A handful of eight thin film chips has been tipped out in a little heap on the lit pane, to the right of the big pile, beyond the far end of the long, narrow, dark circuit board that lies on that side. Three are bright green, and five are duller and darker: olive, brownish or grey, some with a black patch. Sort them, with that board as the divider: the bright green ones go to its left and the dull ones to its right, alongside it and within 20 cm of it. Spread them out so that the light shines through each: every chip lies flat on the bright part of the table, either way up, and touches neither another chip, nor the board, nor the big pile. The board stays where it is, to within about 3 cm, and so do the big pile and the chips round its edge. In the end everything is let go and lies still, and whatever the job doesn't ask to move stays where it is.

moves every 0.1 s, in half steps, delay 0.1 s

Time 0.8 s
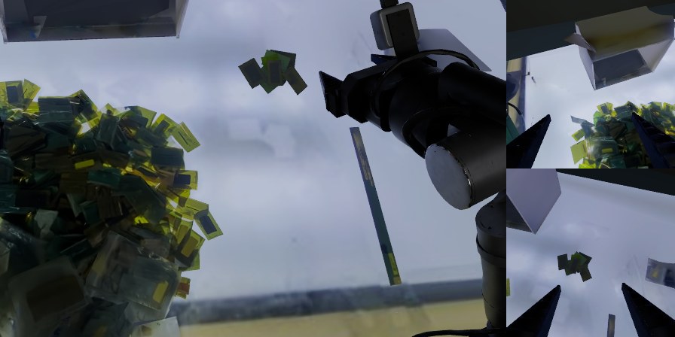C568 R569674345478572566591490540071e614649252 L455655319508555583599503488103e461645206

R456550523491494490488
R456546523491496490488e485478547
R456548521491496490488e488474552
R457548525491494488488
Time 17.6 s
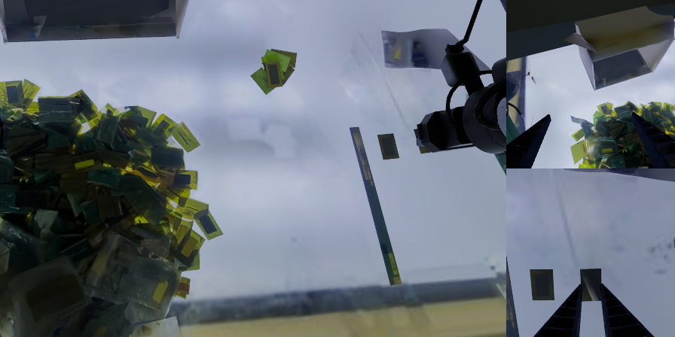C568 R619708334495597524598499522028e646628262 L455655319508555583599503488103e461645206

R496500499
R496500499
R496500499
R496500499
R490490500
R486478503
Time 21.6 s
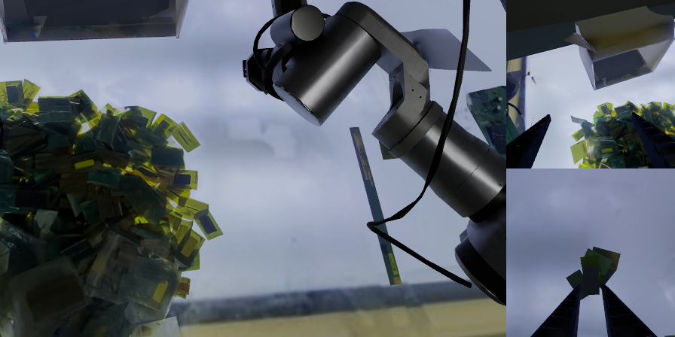C568 R557705354502589546598489516027e599629280 L455655319508555583599503488103e461645206

R501518504502500500500
R499512502
R500510498
R501506498500500500494e505494505
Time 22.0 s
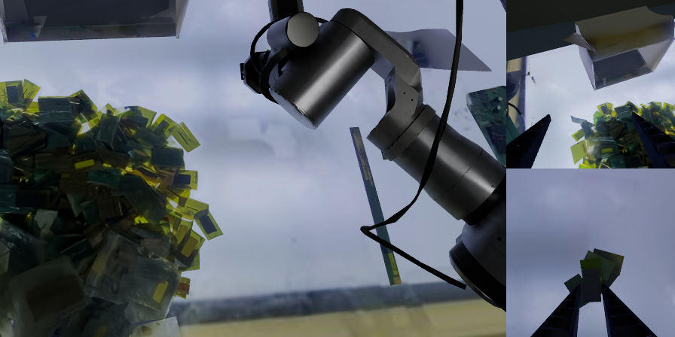C568 R557707355502589546598489516027e598629280 L455655319508555583599503488103e461645206

R501504498500500500494e508494506
R502498501500500500488
R500500500500500500488
R500500502500500500489
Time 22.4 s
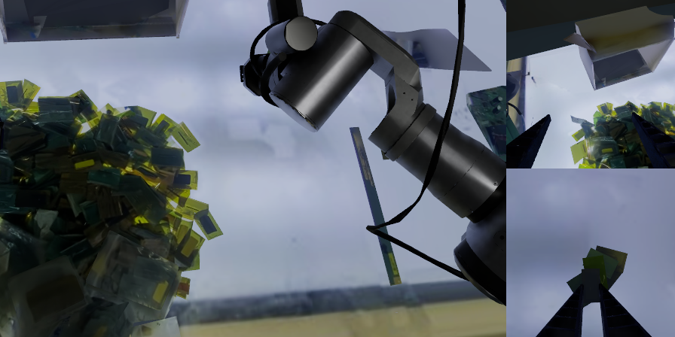C568 R557708354502589546598489516020e599628280 L455655319508555583599503488103e461645206

R500498502500500500494
R500498500500500500494
R502488500500500500494
R505480497500500500504
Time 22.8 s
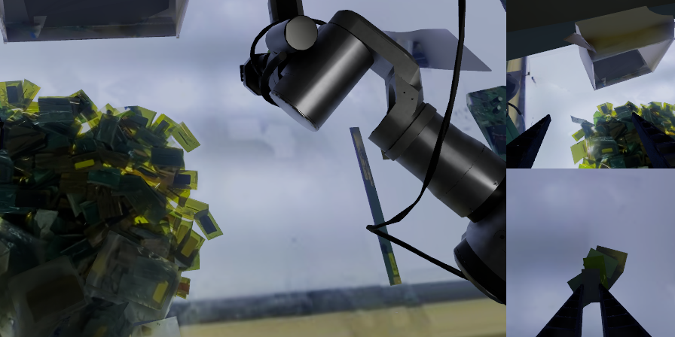C568 R557706354502589546598489516020e602629280 L455655319508555583599503488103e461645206

R521470485499498502500
R536464471
R549470465497498503500
R548480460497498505500
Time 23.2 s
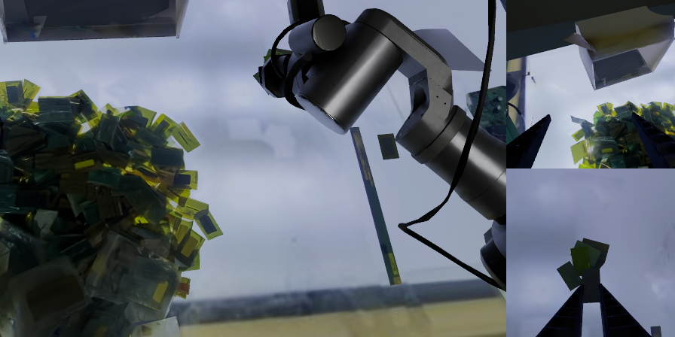C568 R566700349500589545598491517020e612630279 L455655319508555583599503488103e461645206

R549486464
R544490461497498503500
R543492463
R540494470499498502500
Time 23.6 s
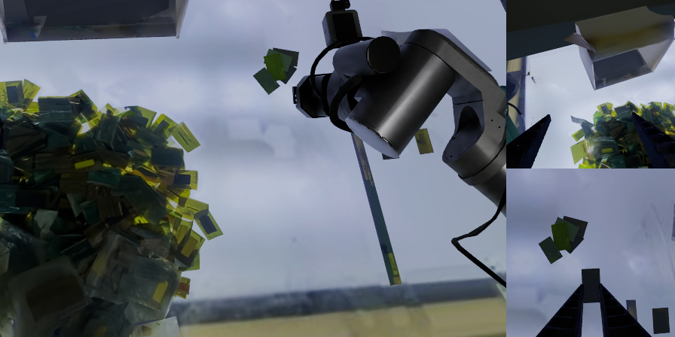C568 R574698342499590543598492518020e623631275 L455655319508555583599503488103e461645206

R529496475
R518498488
R514500488
R518498488499500502500
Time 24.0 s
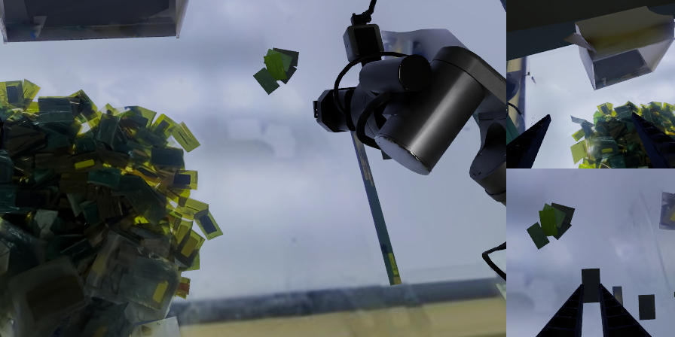C568 R578697338498590543598494519020e630632272 L455655319508555583599503488103e461645206

R520500487
R514500490
R508500492
R509498494498500500500
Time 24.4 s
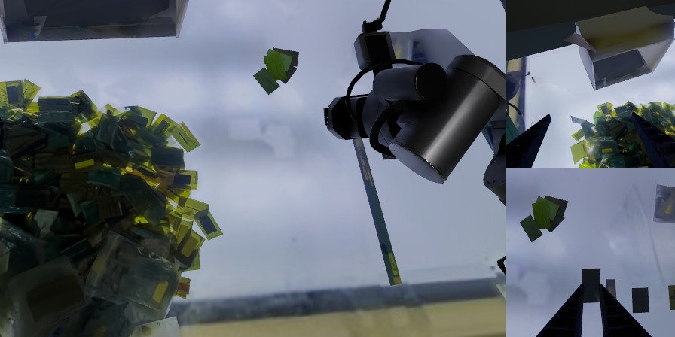C568 R581697336497591542598494519020e633632270 L455655319508555583599503488103e461645206

R511498493
R511500493
R510500491499500502500
R505500495
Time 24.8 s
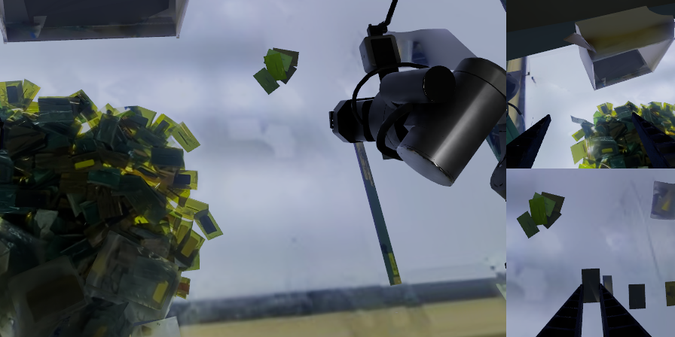C568 R583697335496591541598495519020e634631269 L455655319508555583599503488103e461645206

hold
hold
hold
R521502485498498500500
R542506469497498503500
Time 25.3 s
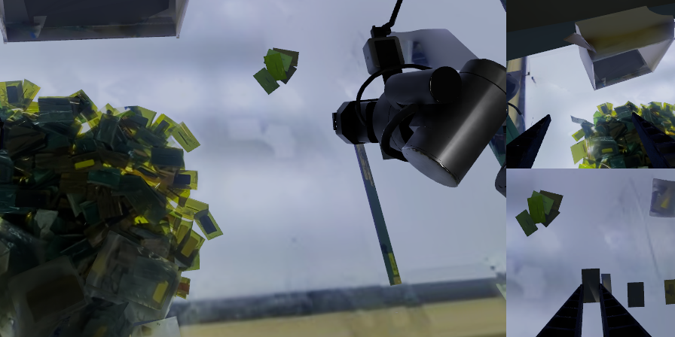C568 R586698333495591540598496520020e639631266 L455655319508555583599503488103e461645206

R557510462
R556512458499498502500
R552514459
R554518460498500500500
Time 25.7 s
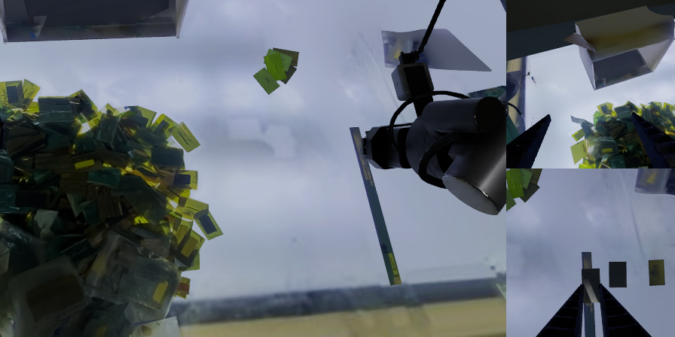C568 R596700325494592540598498521020e648629259 L455655319508555583599503488103e461645206

R552522459497498503500
R545520464
R535526473496500501500
R528532479
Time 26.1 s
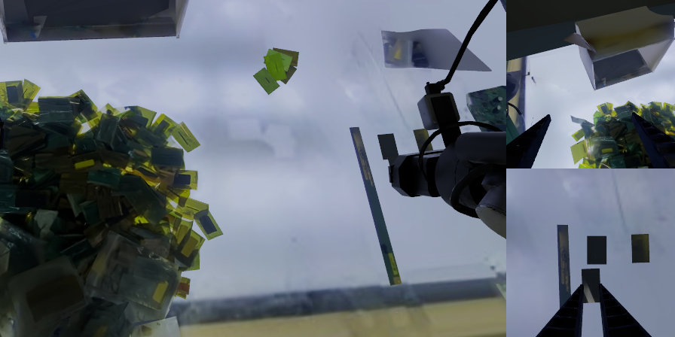C568 R604705318491592538598500522020e655627251 L455655319508555583599503488103e461645206

R521526487e505506476
R511516495e499508486
R502508500500500502514
R502502501500500502509
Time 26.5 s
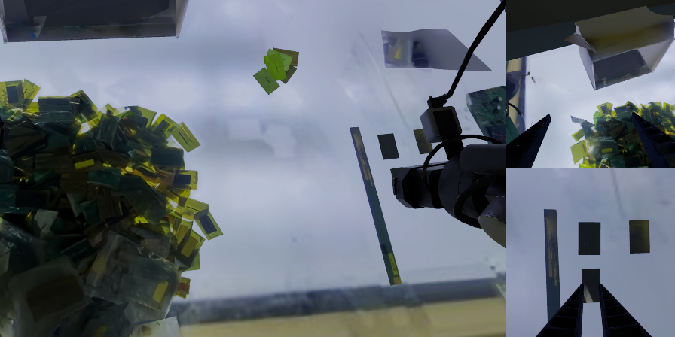C568 R607708317491592537597501522025e656628248 L455655319508555583599503488103e461645206

R504500499
R504500501
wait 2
R499490502
R495478505
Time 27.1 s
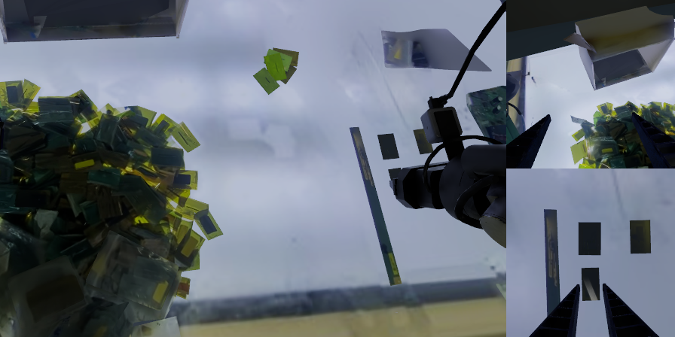C568 R607708316491593537598501522030e655628249 L455655319508555583599503488103e461645206

R474468521503492497500
R459466533505484495500
R443474536505482497500
R441484539505484497500
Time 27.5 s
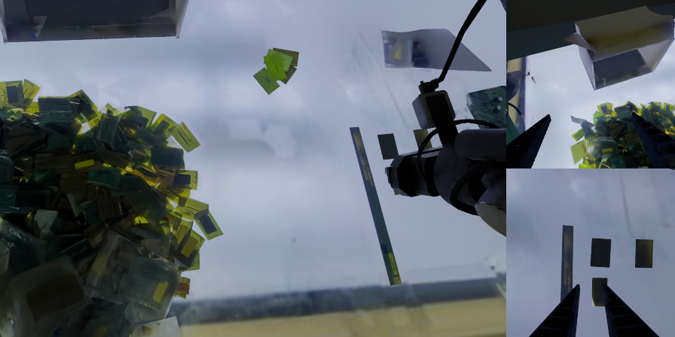C568 R598702323489592539595498531030e651628256 L455655319508555583599503488103e461645206

R447490535503488497500
R445492536503488497500
R443494538505486495500
R447494537503488497500
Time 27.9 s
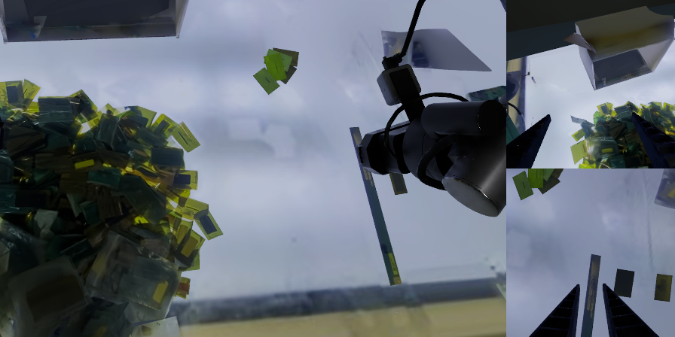C568 R586700331488591540591495540030e642630264 L455655319508555583599503488103e461645206

R447496537503488497500
R443500538505488495500e446512532
R445500536503488497500e447510527
R447502535503488497500
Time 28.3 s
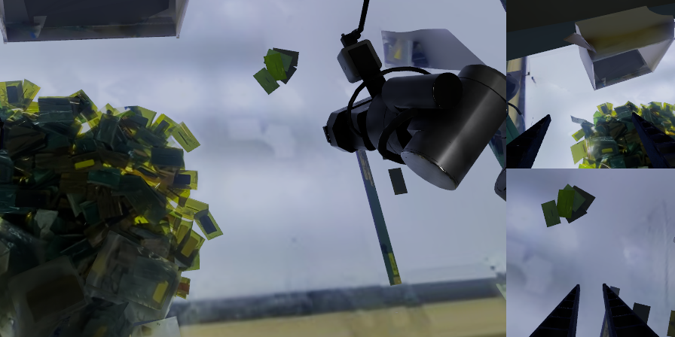C568 R575700338486590542587491548030e632631271 L455655319508555583599503488103e461645206

R444502540505488497500
R445502536503488497500
R455504534503488495500
R460506528503490497500
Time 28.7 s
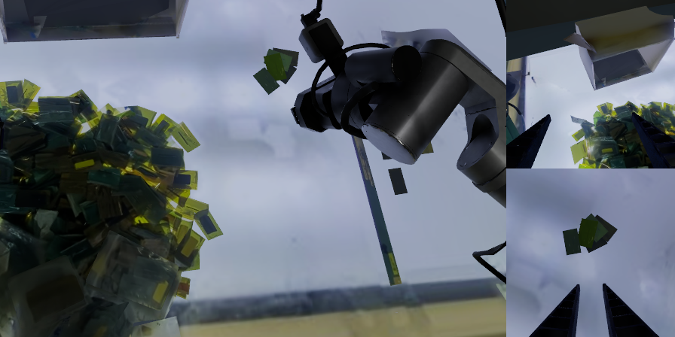C568 R564701345484589543582488555030e623631275 L455655319508555583599503488103e461645206

R466506523503492497500
R474504519503492497500
R481502515501494498500
R486502512501494498500
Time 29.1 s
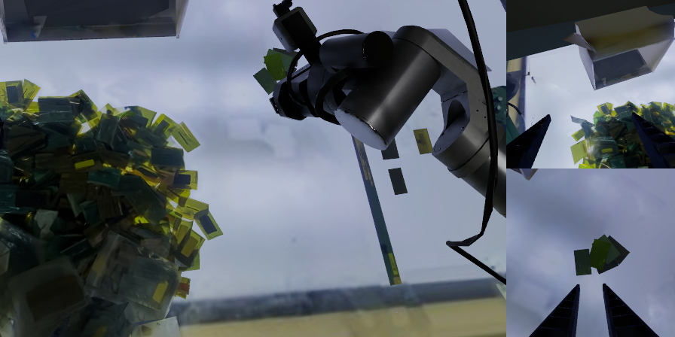C568 R560702349483589543579486559030e617630278 L455655319508555583599503488103e461645206

R486504510502494500500
R485506508502494500500
R489504505
R489502505501496498500
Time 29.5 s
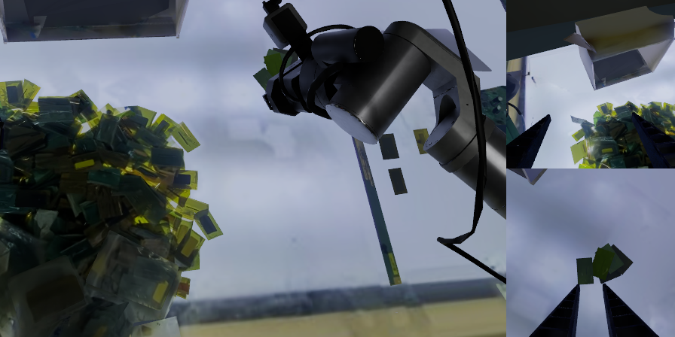C568 R558703350482588544578485561030e615630279 L455655319508555583599503488103e461645206

R489502507501494498500
R489504507501494498500
R491504504
R494500501
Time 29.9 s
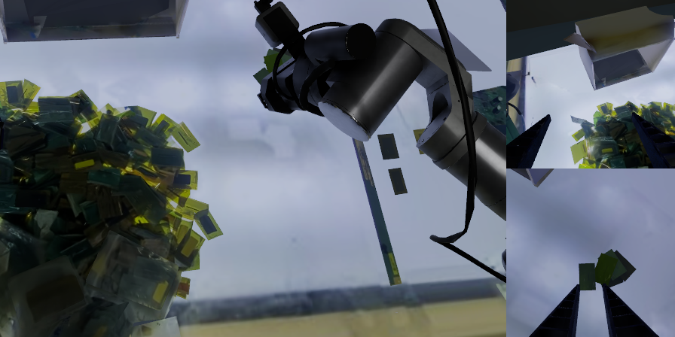C568 R556703351482588544575484564030e613629279 L455655319508555583599503488103e461645206

hold
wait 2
R497510503500498502500
R495524505499498502500
R498528500495500503500
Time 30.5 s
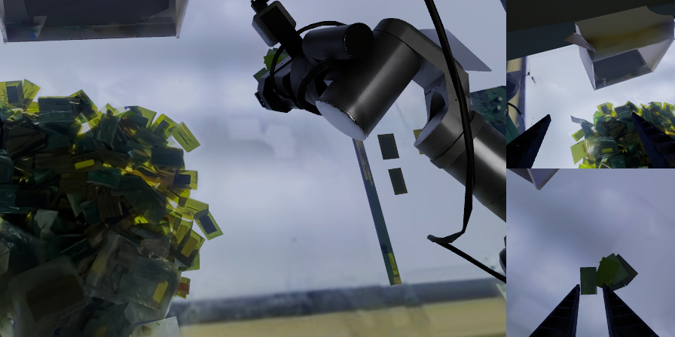C568 R555706352480588543575485565030e612630279 L455655319508555583599503488103e461645206

R498522500495500503500
R499512504
R499508502
R498502500500502502494
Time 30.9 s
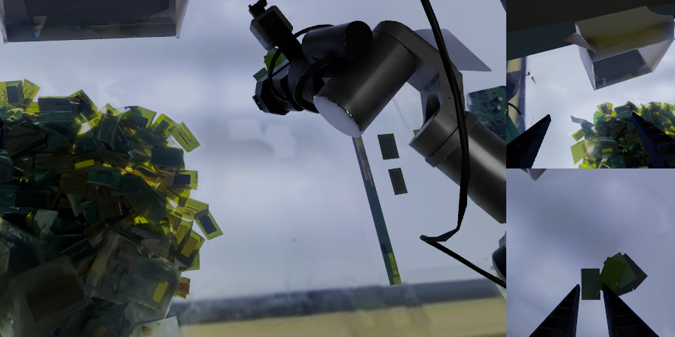C568 R555708353479589542575487565030e611630279 L455655319508555583599503488103e461645206

R500502498500502502494
R500502498500500500488
R502502500500500500488
R502502500500500500488
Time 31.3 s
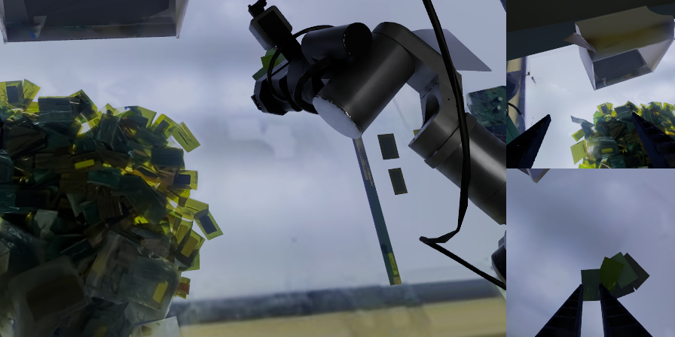C568 R554708352479588542575487565022e611630279 L455655319508555583599503488103e461645206

R502502500500500500494
R502502500500500500494
R504492499500500500494
R505480497500500500504
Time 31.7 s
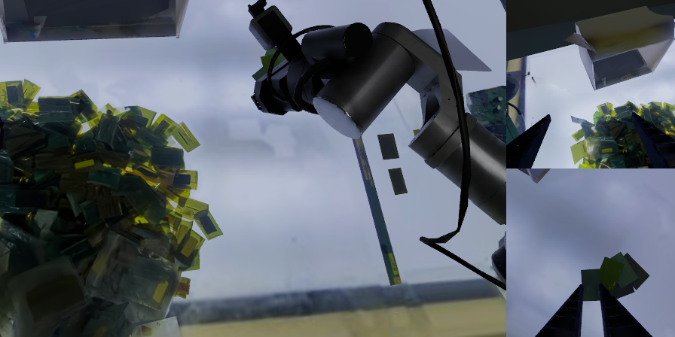C568 R555707352479588542575487565022e613630279 L455655319508555583599503488103e461645206

R515464484499512502500
R524456472496522507500
R530464464498520507500
R532476463499516504500
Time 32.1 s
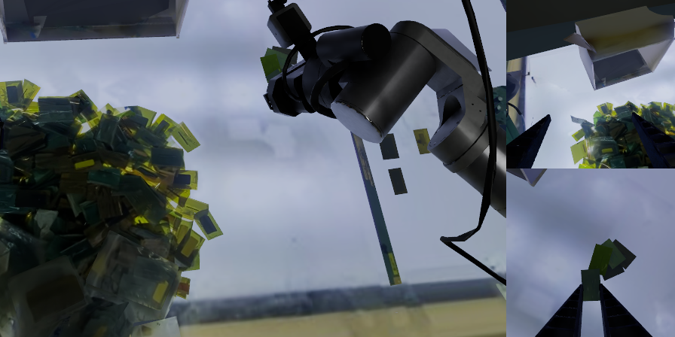C568 R561700346482588543583491554022e619631277 L455655319508555583599503488103e461645206

R526484465497512503500
R523484474499510502500
R511490487
R512496489499506502500
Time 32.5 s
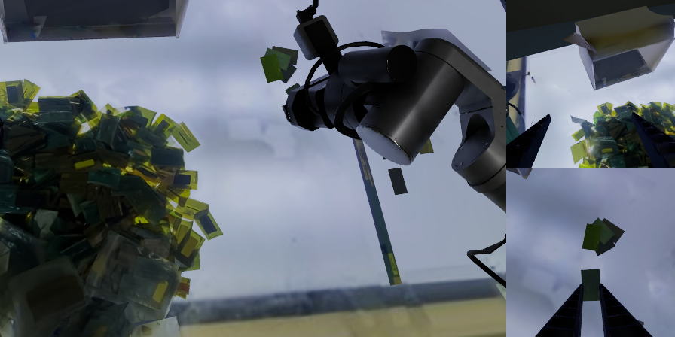C568 R564698342483589543586493550022e625632274 L455655319508555583599503488103e461645206

R513496487499508502500
R515498486499508502500
R510498489499506502500
R510498491500506502500
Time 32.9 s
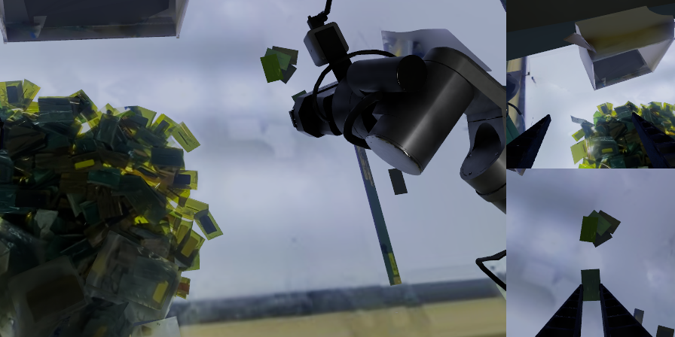C568 R567698339483589543589495545022e627633272 L455655319508555583599503488103e461645206

R508496492
R508498492498504500500
R509498494498506500500e500508490
R507498494e502510489
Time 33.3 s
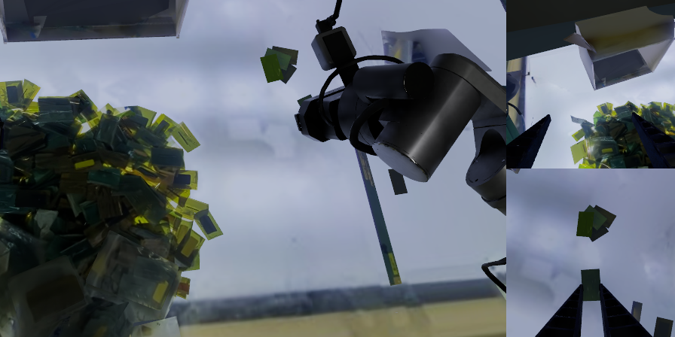C568 R569697338484589543591495542022e628633271 L455655319508555583599503488103e461645206

R501498496
hold
hold
hold
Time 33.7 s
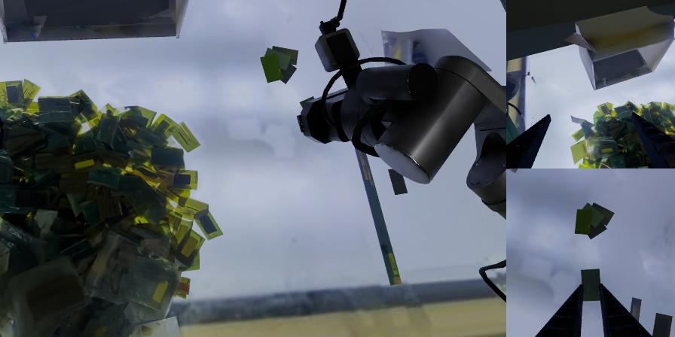C568 R569697337484589543591496542022e630635269 L455655319508555583599503488103e461645206

R516506482499510502500
R532512463497518505500
R540524453497518505500
R540530453499516504500
R530526464499512504500
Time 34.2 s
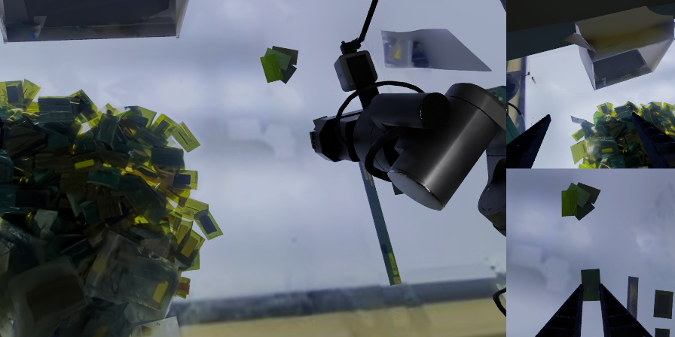C568 R577702328487589543596500529022e634638262 L455655319508555583599503488103e461645206

R519528477497514505500
R515536484497518505500
R507530488497510503500
R502518493
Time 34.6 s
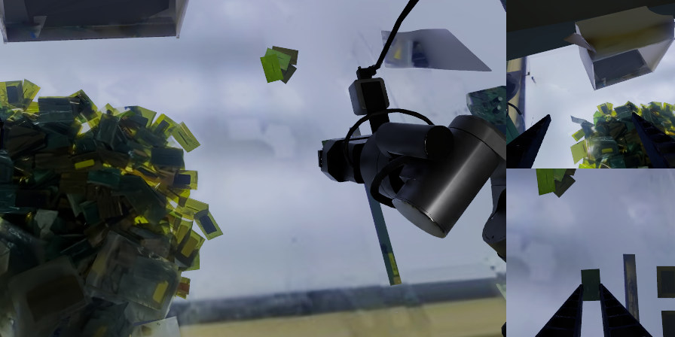C568 R580708325489590543598503521022e636640257 L455655319508555583599503488103e461645206

R498506499500500502514
R498504499500500500507
hold
hold
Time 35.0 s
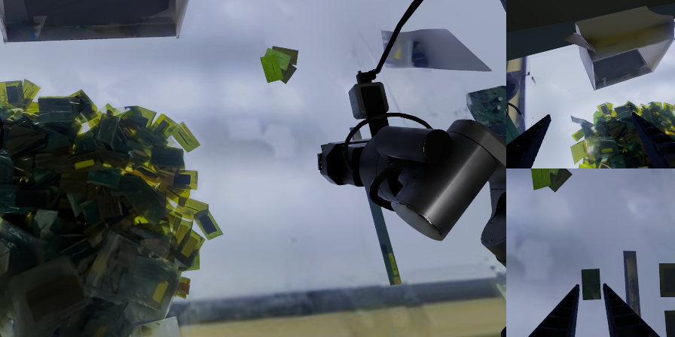C568 R580708325488590543598503521029e636640256 L455655319508555583599503488103e461645206

hold
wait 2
R499490502
R497478505
R483466523501498498500
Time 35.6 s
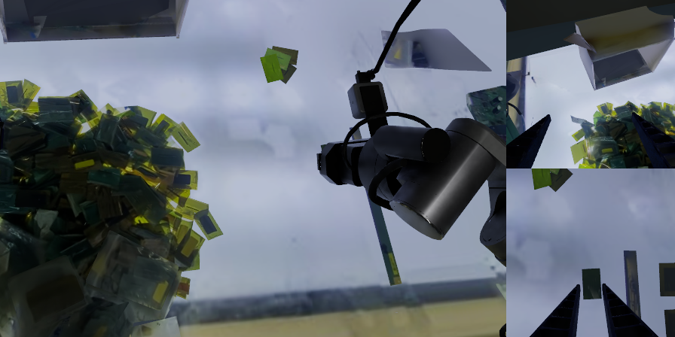C568 R579707325489590543598502521029e634639258 L455655319508555583599503488103e461645206

R475460541504496493500
R461470553504496491500
R460484555502496491500e437496546
R465488550502496493500e443494536
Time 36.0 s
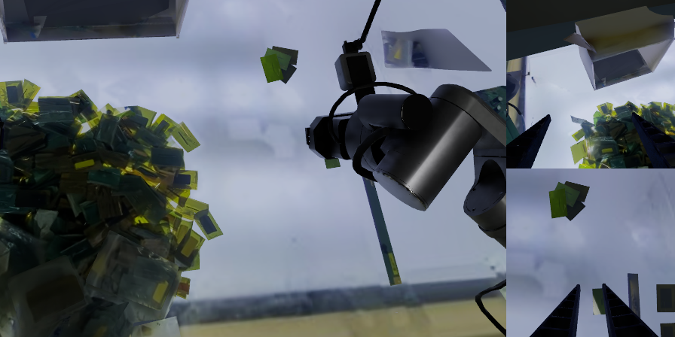C568 R572701334493589544597496524029e626638266 L455655319508555583599503488103e461645206

R467492551502500493500
R462496556502498491500
R463500552502496493500
R470502546502498493500
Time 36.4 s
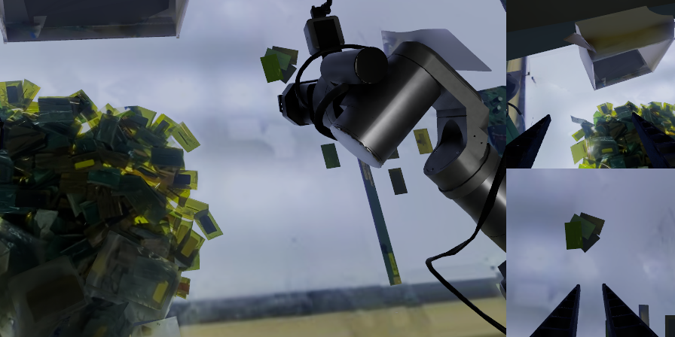C568 R564700346497589546596490525029e613635274 L455655319508555583599503488103e461645206

R474506539502498493500
R475504533
R484504527501498496500
R488502519
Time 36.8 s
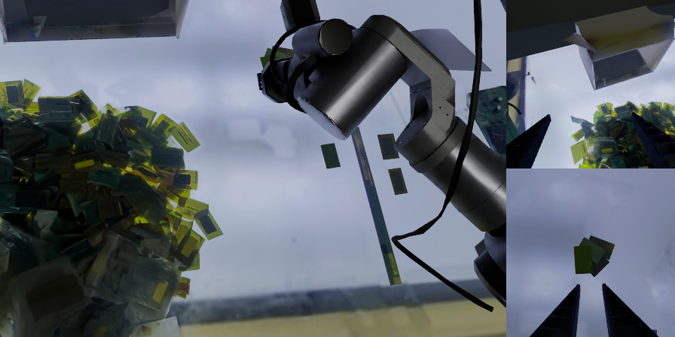C568 R560701352499588547596487526029e606632278 L455655319508555583599503488103e461645206

R489506515501498496500
R491508514
R493506512501498498500
R494504510
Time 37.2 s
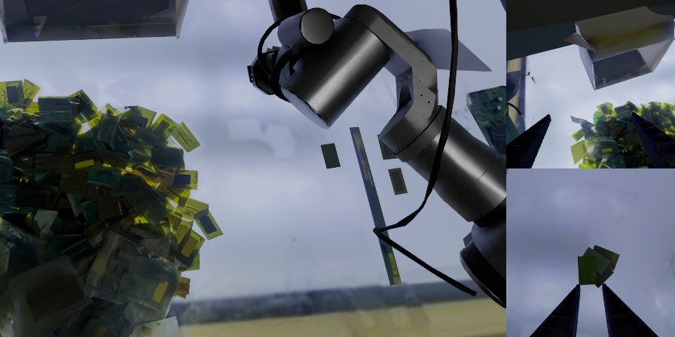C568 R558702355501588547595484527029e601629280 L455655319508555583599503488103e461645206

R492504508501500498500
R494504510501498496500e489482513
R494504510e491482514
R500502510
